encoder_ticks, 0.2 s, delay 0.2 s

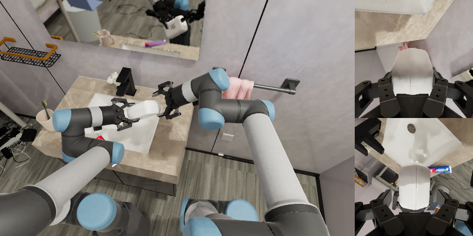R joints -181 -106 122 -112 -40 62, 384 68 298, 8 77 -63, -84 -28 -45, 76. L joints -188 -103 148 -184 -129 -119, 385 171 236, 50 -71 -50, 84 26 47, 55. Camera -104 -26 945, 55 1 -83, 4 -100 1
-8,846,3433,770,1597,2757,76,-94,870,3729,-49,578,691,55

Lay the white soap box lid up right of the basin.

10,862,3442,724,1593,2785,76,-94,870,3729,-49,578,691,15
